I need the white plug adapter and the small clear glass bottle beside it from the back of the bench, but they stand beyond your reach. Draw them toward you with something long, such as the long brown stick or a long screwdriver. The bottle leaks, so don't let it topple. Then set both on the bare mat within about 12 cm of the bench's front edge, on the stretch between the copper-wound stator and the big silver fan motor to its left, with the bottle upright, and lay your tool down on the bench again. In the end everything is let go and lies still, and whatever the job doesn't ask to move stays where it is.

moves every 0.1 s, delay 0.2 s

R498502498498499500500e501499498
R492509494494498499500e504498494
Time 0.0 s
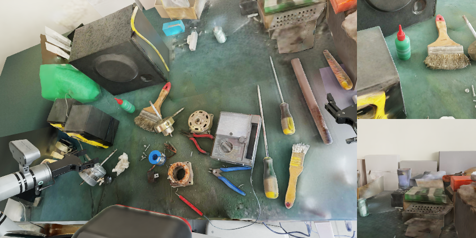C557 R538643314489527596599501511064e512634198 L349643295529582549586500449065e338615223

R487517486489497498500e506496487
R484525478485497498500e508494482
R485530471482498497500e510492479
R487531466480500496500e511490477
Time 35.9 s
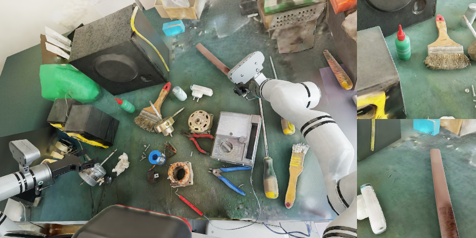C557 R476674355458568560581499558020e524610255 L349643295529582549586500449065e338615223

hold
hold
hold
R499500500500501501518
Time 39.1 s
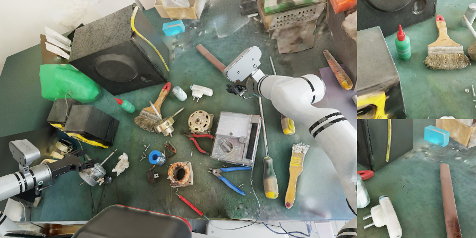C557 R471664350453567557576499564053e530607254 L349643295529582549586500449065e338615223

R468496488501489503500e495497505
R485497495500496502500e498499503
R495498499
R498499500
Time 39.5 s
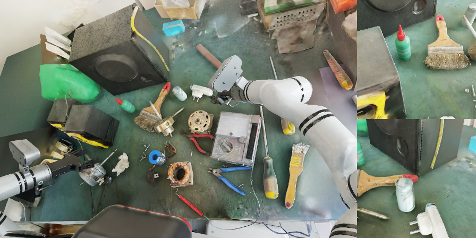C557 R457663344441565548563500577053e528605256 L349643295529582549586500449065e338615223

hold
hold
R498499500
R498499500
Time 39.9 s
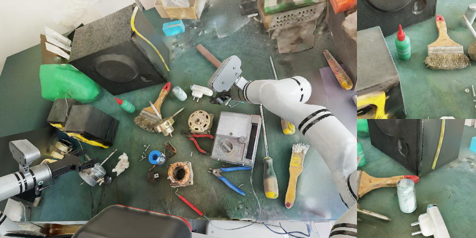C557 R457663344441564548563500578053e527605257 L349643295529582549586500449065e338615223

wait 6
R495506504
R491511508
R486515510
R485514510
R488510506
R490507505
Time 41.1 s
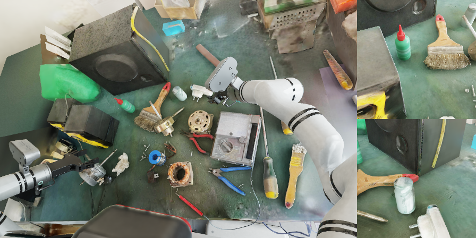C557 R453668347441565548563500578053e522606259 L349643295529582549586500449065e338615223

R492507506
R492507505
R494504503
R495504503
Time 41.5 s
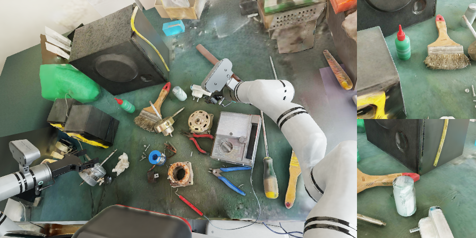C557 R450671349441565548563500578053e516607261 L349643295529582549586500449065e338615223

R495504504
R494504504
R494504504
R496504503
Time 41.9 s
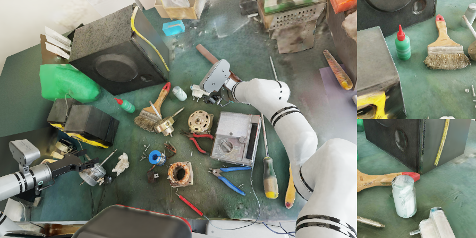C557 R448673351441565548563500578053e512607262 L349643295529582549586500449065e338615223

R497502501
hold
hold
hold
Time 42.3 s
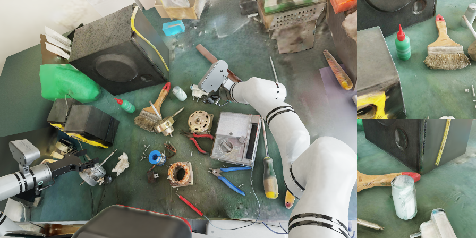C557 R447674352440564548563500578053e509606263 L349643295529582549586500449065e338615223

hold
R500500500500500500460
R500500500500500500460
R500500500500500500460
R500500500500500500477
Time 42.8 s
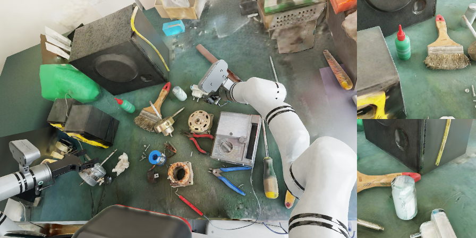C557 R447674352440564548563500578033e509606263 L349643295529582549586500449065e338615223

R500500500500500500483
R500500500500500500482
R500500500500500500482
hold
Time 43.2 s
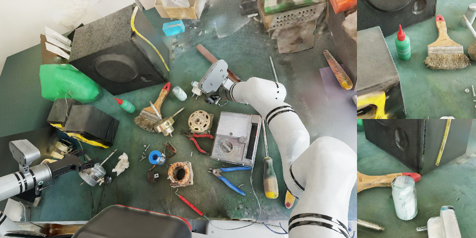C557 R446674352440564548563500578018e509606263 L349643295529582549586500449065e338615223

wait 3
R500490500
R500481499
R503468494501496499490
R505461488501494498490
R506459481501492499490
R506462474501490499490
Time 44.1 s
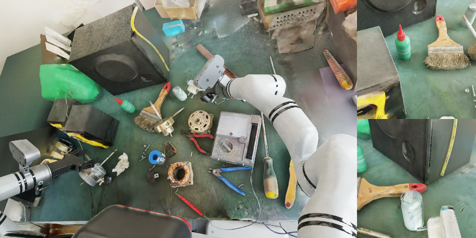C557 R445665349438564546561502579018e515604263 L349643295529582549586500449065e338615223

R507472477500491499490
R505478483501493499490
R503490491500497500490
R502496497
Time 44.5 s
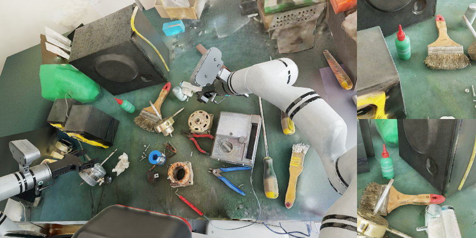C557 R446651340434564538550500587018e525599262 L349643295529582549586500449065e338615223

R502500500
R502500501
hold
hold
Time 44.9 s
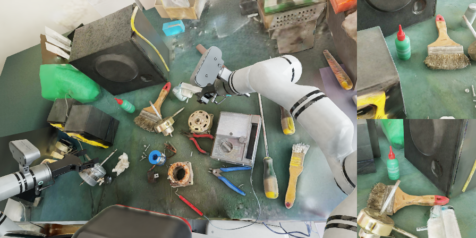C557 R446649339433564537548500588018e526598262 L349643295529582549586500449065e338615223

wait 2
R495501498500499499490e499500501
R478502492500497499490e493500504
R455504482500494498490e485500508
R433505470501491498490e477500511
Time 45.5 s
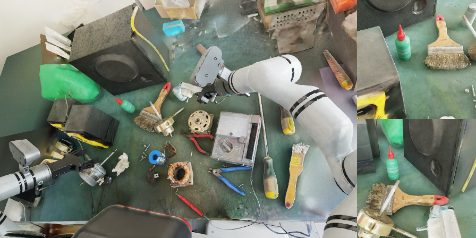C557 R445649338433565536548501588018e525598262 L349643295529582549586500449065e338615223

R419505458502488498490e470499513
R410504444503485498490e465498513
R408503430503483499490e462498512
R413503418502481501490e461498510
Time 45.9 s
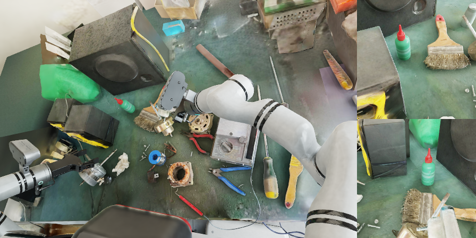C557 R419652324431566528538499593018e516598266 L349643295529582549586500449065e338615223

R423504410501481502490e462498507
R437505409500482502490e465497504
R452505416500483502490e470498502
R468504433500487501490e477499501
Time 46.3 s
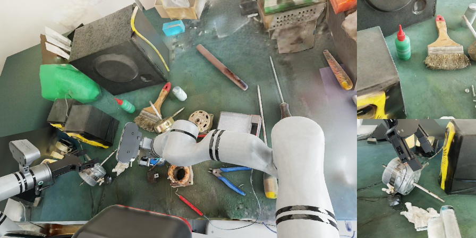C557 R388654290425565512515499599018e502597269 L349643295529582549586500449065e338615223

R483502457500492501490e486499500
R493501482500496500490e494500500
R498500497
hold
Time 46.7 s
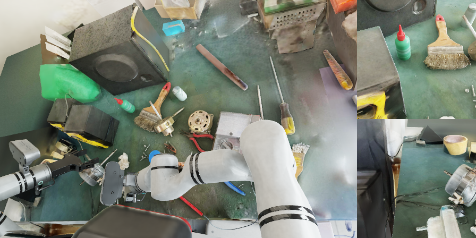C557 R378655267423564500500500600018e494596269 L349643295529582549586500449065e338615223

hold
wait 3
R500508499
R500516499
R501525500
